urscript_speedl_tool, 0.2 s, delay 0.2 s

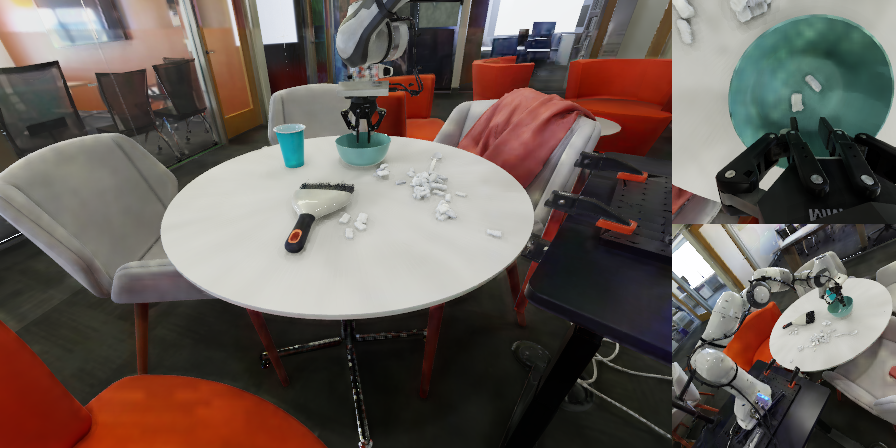R 71 282 933, 0 100 3, -98 0 19, 30. Camera 347, -3 54 84, 100 6 0

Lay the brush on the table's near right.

speedl(in_tool([0.137, 0.025, -0.025, 0.02, 0.00, 0.04]), a=5)
rq_move(142)
